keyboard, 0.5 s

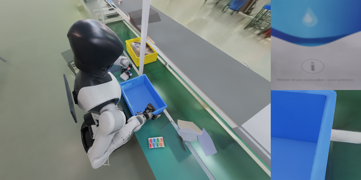R 188 835 304, 80 22 56, 58 1 -82, 120. L -127 1042 887, 0 100 0, 78 0 -63, 120. Camera 1054, 0 85 52, 100 0 0

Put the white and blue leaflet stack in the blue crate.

L> d1 r1 w1 x50
